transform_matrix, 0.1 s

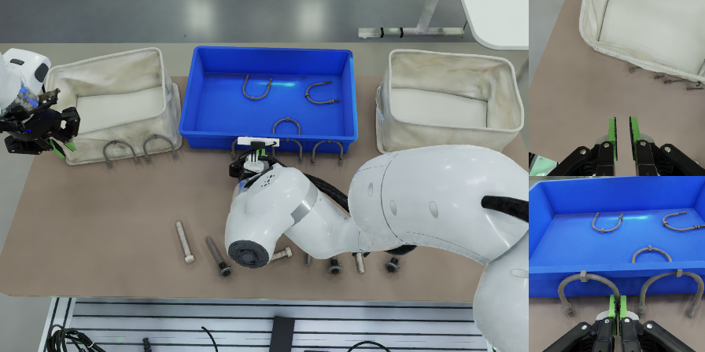R 517 37 38, 88 -2 -47, -3 -100 -2, 5. L 438 412 188, 20 1 -98, 48 -87 9, 17. Camera -1 0 853, 49 3 -87, 2 -100 -2
right matrix: 0.465 -0.033 0.885 0.517 -0.029 -0.999 -0.022 0.037 0.885 -0.015 -0.466 0.038; gripper: 0.005
left matrix: 0.852 0.482 0.205 0.438 0.491 -0.871 0.007 0.412 0.182 0.094 -0.979 0.188; gripper: 0.017

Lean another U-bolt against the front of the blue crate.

right matrix: 0.470 -0.033 0.882 0.517 -0.031 -0.999 -0.020 0.037 0.882 -0.018 -0.471 0.034; gripper: 0.017
left matrix: 0.853 0.481 0.204 0.438 0.490 -0.872 0.007 0.412 0.181 0.094 -0.979 0.188
